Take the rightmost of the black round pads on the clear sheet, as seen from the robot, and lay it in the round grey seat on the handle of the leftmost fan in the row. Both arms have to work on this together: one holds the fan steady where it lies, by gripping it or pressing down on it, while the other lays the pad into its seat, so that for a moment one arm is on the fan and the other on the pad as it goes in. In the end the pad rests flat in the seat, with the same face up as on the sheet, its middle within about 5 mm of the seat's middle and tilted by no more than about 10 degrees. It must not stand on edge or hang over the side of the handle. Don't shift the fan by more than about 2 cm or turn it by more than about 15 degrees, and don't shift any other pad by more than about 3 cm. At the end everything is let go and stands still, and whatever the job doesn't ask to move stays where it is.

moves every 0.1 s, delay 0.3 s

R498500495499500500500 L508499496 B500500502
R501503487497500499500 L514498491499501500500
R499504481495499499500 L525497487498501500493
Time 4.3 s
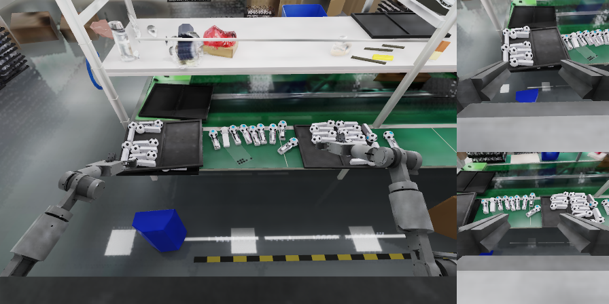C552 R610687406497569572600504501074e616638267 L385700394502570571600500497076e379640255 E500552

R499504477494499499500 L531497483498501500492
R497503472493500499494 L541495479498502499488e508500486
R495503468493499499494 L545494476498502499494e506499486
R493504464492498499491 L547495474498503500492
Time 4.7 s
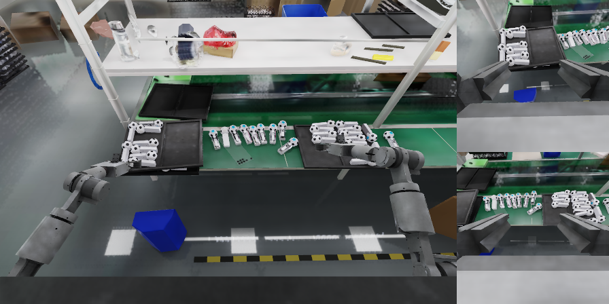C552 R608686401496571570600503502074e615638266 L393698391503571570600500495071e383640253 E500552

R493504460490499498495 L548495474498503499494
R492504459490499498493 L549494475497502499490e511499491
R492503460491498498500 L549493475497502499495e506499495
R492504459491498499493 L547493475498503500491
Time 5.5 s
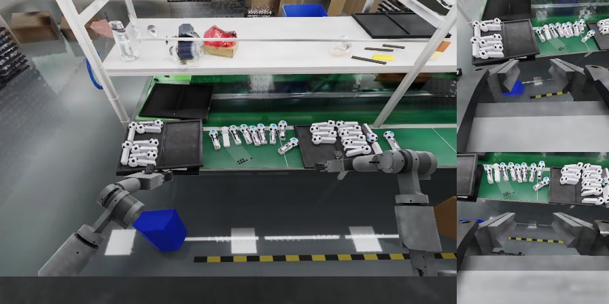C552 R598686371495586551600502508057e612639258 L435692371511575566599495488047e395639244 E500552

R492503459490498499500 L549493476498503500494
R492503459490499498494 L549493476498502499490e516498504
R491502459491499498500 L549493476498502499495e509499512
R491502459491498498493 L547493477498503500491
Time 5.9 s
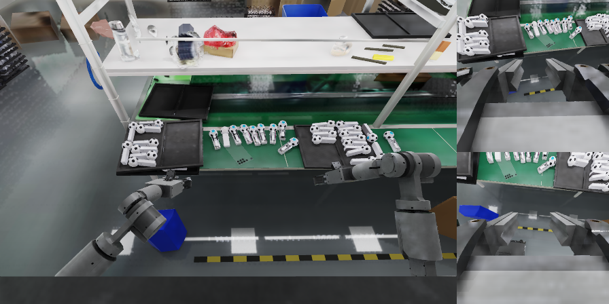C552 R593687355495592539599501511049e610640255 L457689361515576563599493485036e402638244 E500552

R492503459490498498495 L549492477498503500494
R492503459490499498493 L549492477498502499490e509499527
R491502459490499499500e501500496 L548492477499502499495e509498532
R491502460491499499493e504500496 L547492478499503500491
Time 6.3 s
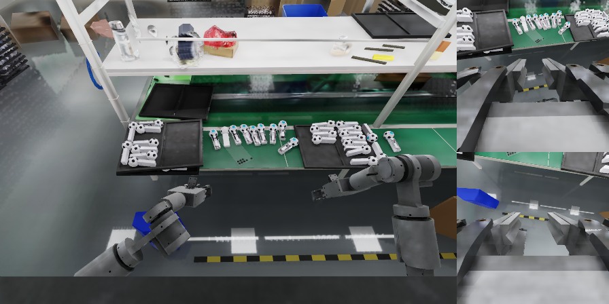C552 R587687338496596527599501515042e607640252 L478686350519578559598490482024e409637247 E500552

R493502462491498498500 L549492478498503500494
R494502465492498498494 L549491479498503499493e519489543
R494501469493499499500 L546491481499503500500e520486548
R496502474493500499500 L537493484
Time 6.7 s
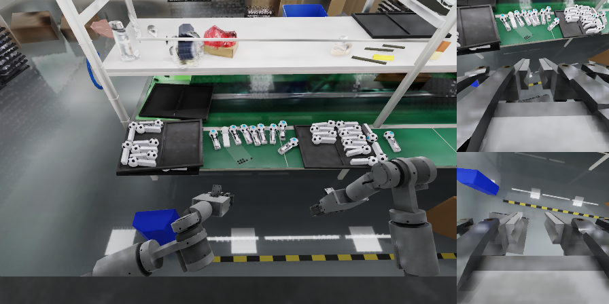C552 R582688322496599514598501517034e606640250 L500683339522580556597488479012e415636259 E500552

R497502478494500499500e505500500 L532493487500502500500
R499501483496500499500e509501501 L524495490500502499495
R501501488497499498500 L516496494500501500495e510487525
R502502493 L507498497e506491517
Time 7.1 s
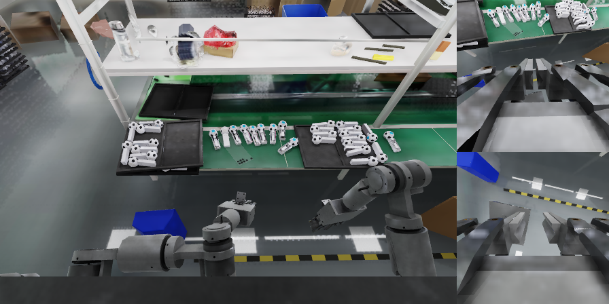C552 R578688310497600504598502519029e604640248 L518680331525581553596486476005e423630275 E500552

R503502497 L501498502
R505501498
R504501498
R504502498
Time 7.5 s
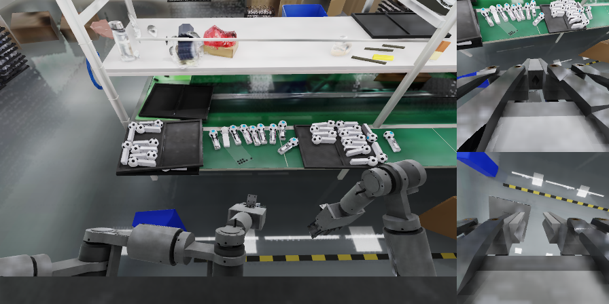C552 R576688306498600501598502521029e605640249 L525678328527581553596485475000e428626283 E500552

R503501499
hold
hold
hold
B505500501
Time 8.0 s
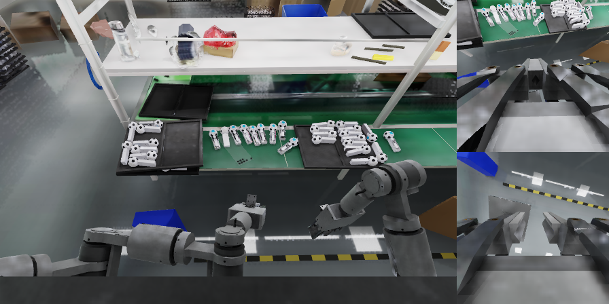C552 R577688306498600501598501521029e605640249 L525678328526581553596485475000e428626284 E500552

B510501501
B515501502
B518501502
B519501503
B520502503
B520502503
B520502503
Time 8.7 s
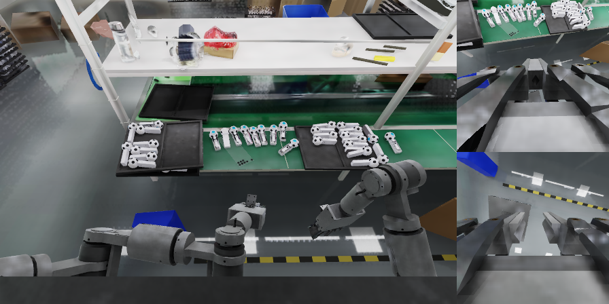C552 R577688306498600501598501521029e605640249 L525678328526581553596485475000e428626283 E500552

B520502503
B520502503
B520502503
B520503503
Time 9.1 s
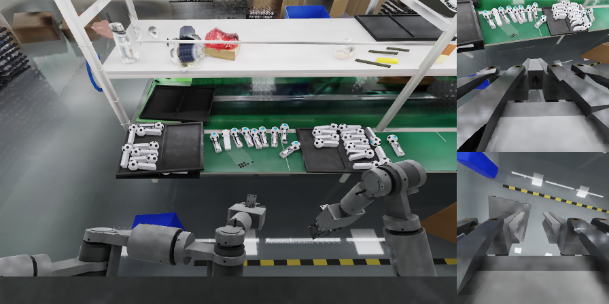C552 R577688306498600501598501521029e605640249 L525678328526581553596485475000e428626283 E500552

B520503503
B520503503
B520503503
B520502503
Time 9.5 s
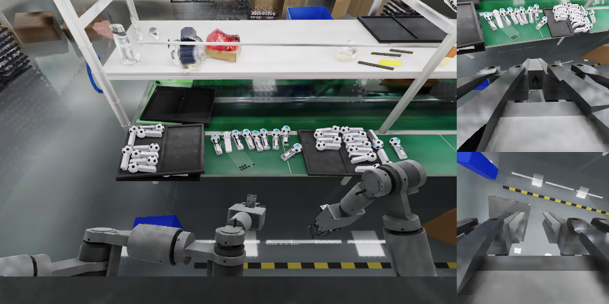C552 R577688306498600501598501521029e605640249 L525678328526581553596485475000e428626283 E500552

B520502503
B519502503
B519503503
B519503503
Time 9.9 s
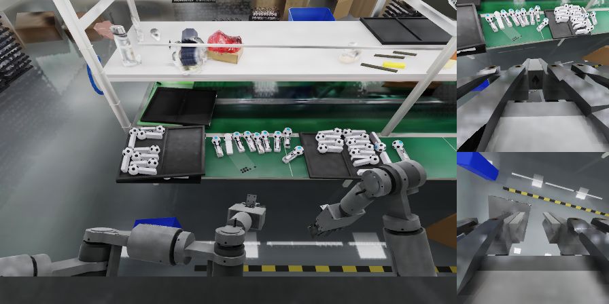C552 R577688306498600501598501521029e605640249 L525678328526581553596485475000e428626283 E500552

B520503503
B520503503
B520502503
B520502503
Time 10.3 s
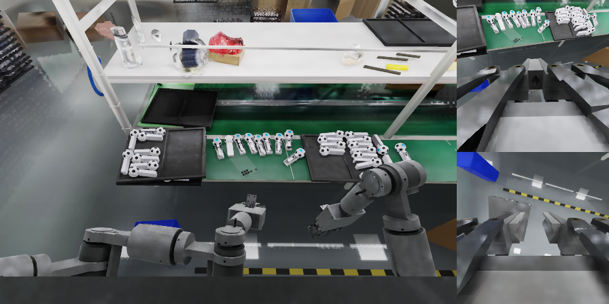C552 R577688306498600501598501521029e605640249 L525678328526581553596485475000e428626283 E500552

B520502503
B520503503
B520503503
B520503503
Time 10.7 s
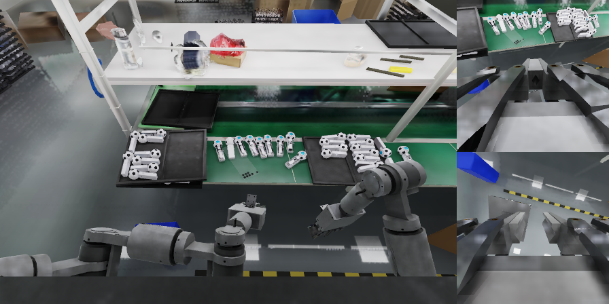C552 R577688306498600501598501521029e605640249 L525678328526581553596485475000e428626283 E500552

B520503503
B520502503
B520502503
B520502503
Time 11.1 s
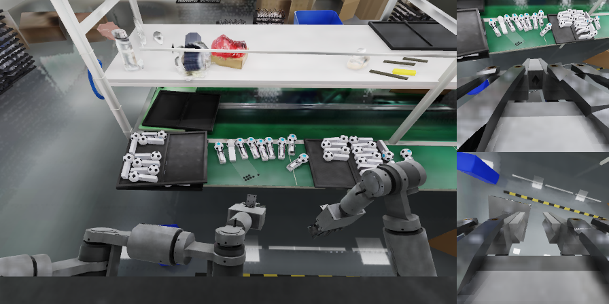C552 R577688306498600501598501521029e605640249 L525678328526581553596485475000e428626283 E500552

B520502503
B520503504
B520503504
B520503503
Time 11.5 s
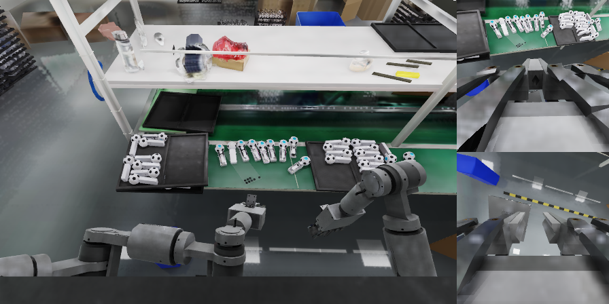C552 R577688306498600501598501521029e605640249 L525678328526581553596485475000e428626283 E500552

B520503503
B520502503
B520502503
B519502503
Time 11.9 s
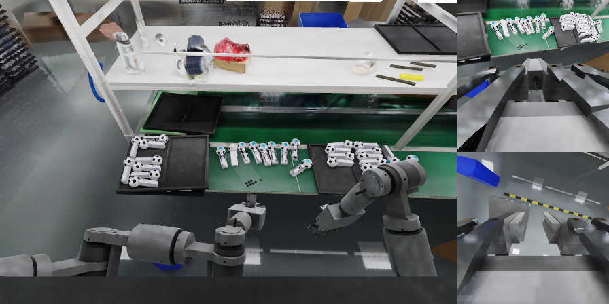C552 R577688306498600501598501521029e605640249 L525678328526581553596485475000e428626283 E500552

B519503503
B519503503
B520503503
B520502503
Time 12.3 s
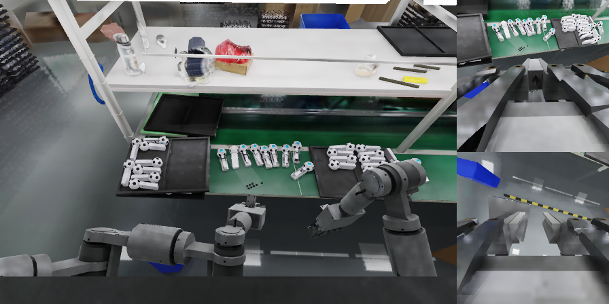C552 R577688306498600501598501521029e605640249 L525678328526581553596485475000e428626283 E500552

B520502503
B520502503
B520503503
B520503503
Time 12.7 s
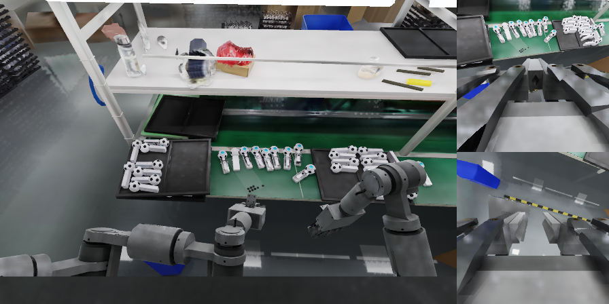C552 R577688306498600501598501521029e605640249 L525678328526581553596485475000e428626283 E500552

B520503503
B520503503
B520502503
B520502503
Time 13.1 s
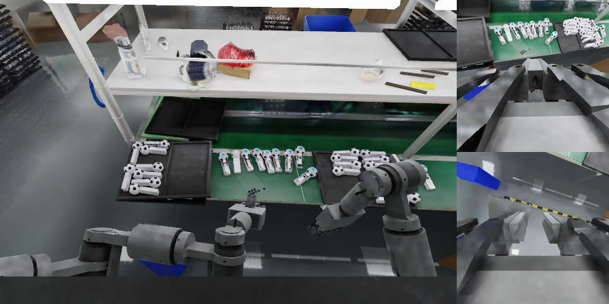C552 R577688306498600501598501521029e605640249 L525678328526581553596485475000e428626283 E500552

B520502503
B520502503
B520503503
B520503503
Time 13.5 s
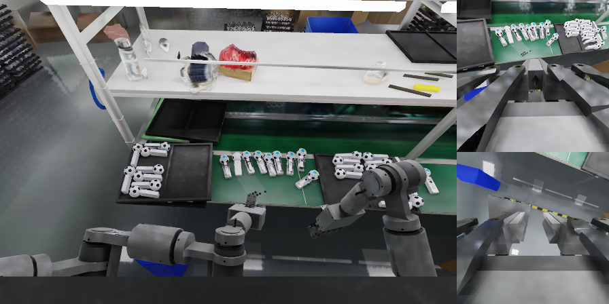C552 R577688306498600501598501521029e605640249 L525678328526581553596485475000e428626283 E500552

B520503503
B520503503
B520502503
B520502503
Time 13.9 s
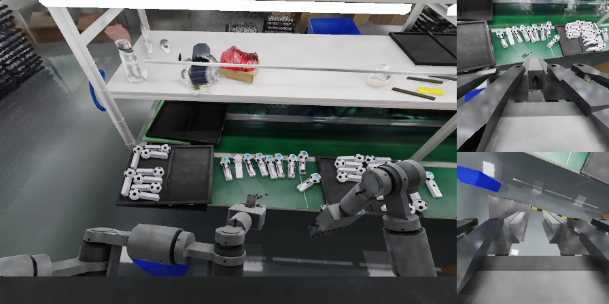C552 R577688306498600501598501521029e605640249 L525678328526581553596485475000e428626283 E500552

B520502503
B520502503
B520503503
B520503504
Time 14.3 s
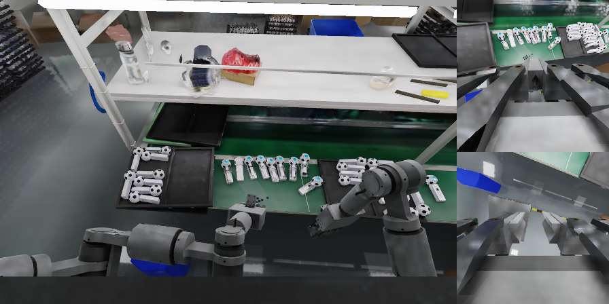C552 R577688306498600501598501521029e605640249 L525678328526581553596485475000e428626283 E500552

B520503503
B520503503
B520502503
B520502503
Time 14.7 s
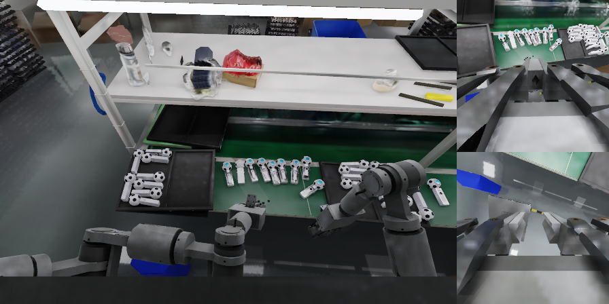C552 R577688306498600501598501521029e605640249 L525678328526581553596485475000e428626283 E500552

B520502503
B520502503
B520503503
B520503504
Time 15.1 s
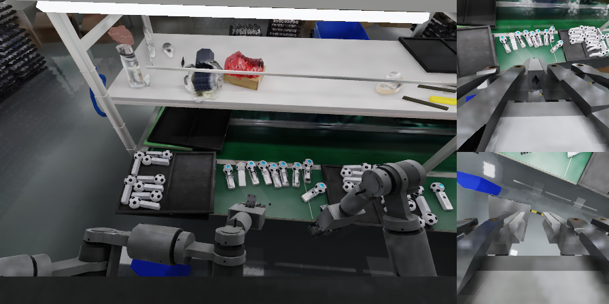C552 R577688306498600501598501521029e605640249 L525678328526581553596485475000e428626283 E500552

B520503503
B520502503
B520502503
B520502503
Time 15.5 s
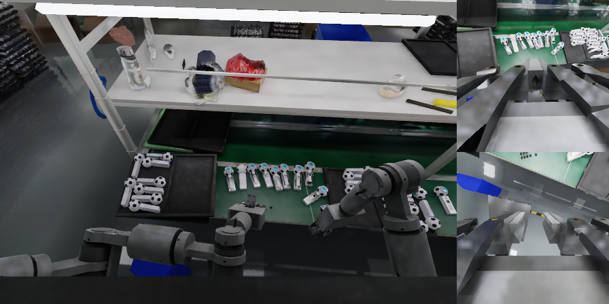C552 R577688306498600501598501521029e605640249 L525678328526581553596485475000e428626283 E500552

B520502503
B520503503
B520503503
B520503503
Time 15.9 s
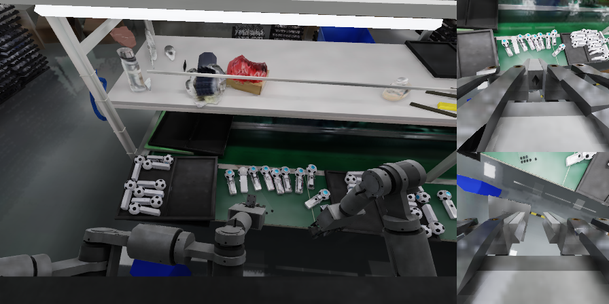C552 R577688306498600501598501521029e605640249 L525678328526581553596485475000e428626283 E500552

B520503503
B520502503
B520502503
B520502503
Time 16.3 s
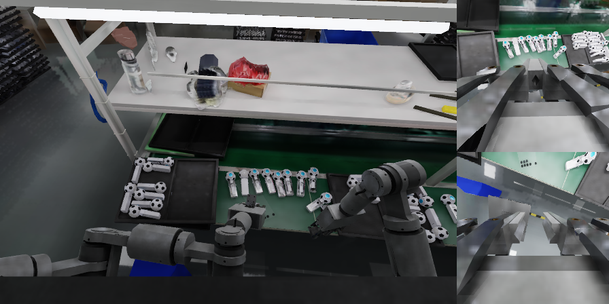C552 R577688306498600501598501521029e605640249 L525678328526581553596485475000e428626283 E500552

B520502503
B520503503
B520503503
B520503503
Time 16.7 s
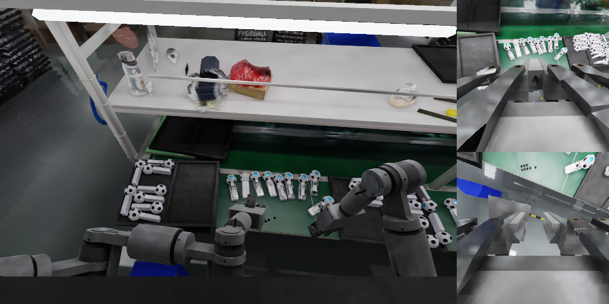C552 R577688306498600501598501521029e605640249 L525678328526581553596485475000e428626283 E500552

B520502503
B520502504
B519502504
B520502503
